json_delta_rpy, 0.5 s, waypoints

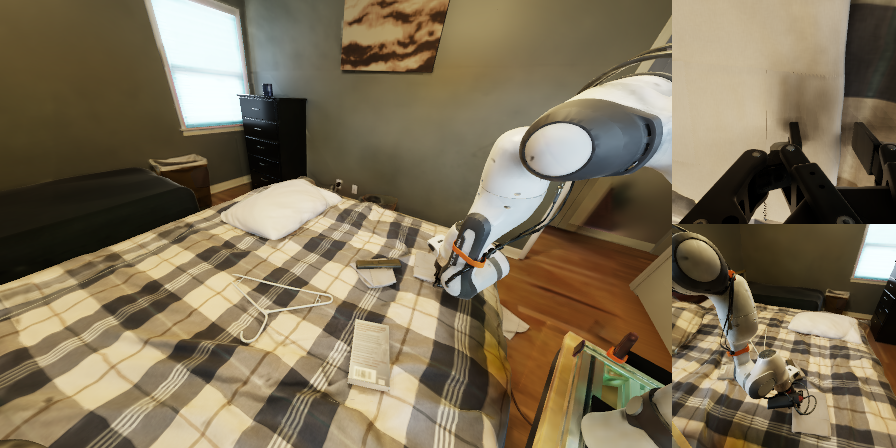R 470 -247 24, 16 -34 -93, -46 81 -37, 44. Camera 262 488 641, 65 -56 -52, -63 -77 6

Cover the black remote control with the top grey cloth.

{"arm": {"position": {"x": 2.6, "y": -2.2, "z": -9.7}, "rotation": {"roll": 0.3, "pitch": -1.4, "yaw": -0.7}, "grip": 0.00}}
